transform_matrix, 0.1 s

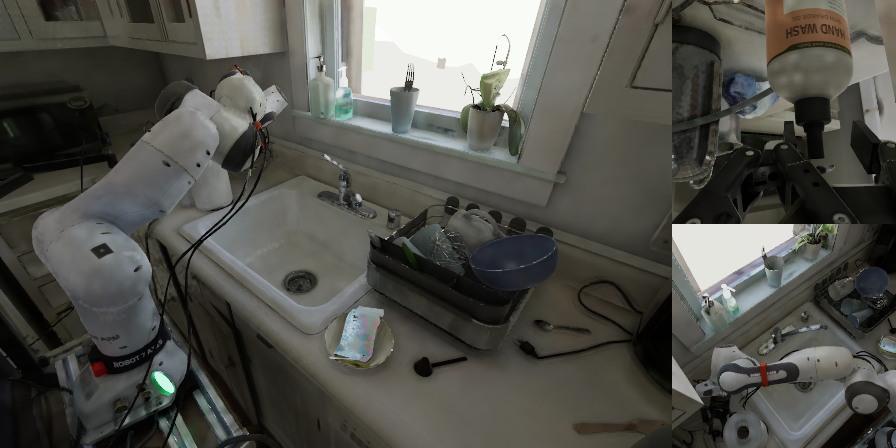R 479 589 156, -56 59 -58, -74 -67 4, 47. Camera 2 -584 589, 57 61 -55, 72 -69 -1
matrix: 0.364 -0.744 -0.561 0.479 -0.450 -0.668 0.593 0.589 -0.816 0.036 -0.577 0.156; gripper: 0.047

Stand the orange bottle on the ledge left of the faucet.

matrix: 0.405 -0.692 -0.597 0.480 -0.391 -0.722 0.571 0.600 -0.827 0.002 -0.563 0.147
